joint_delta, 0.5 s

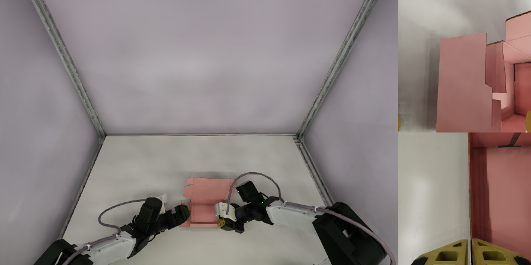R joints 31 93 41 -11 -39 -51, 225 -50 48, -2 72 -69, 100 1 -2, 1. L joints -29 76 18 17 16 -51, 256 111 54, 50 -59 -63, 4 -71 70, 89. Camera -73 42 861, 70 -2 -71, -1 -100 1

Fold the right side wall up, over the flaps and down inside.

R500500500500500500499 L457536529518476479501
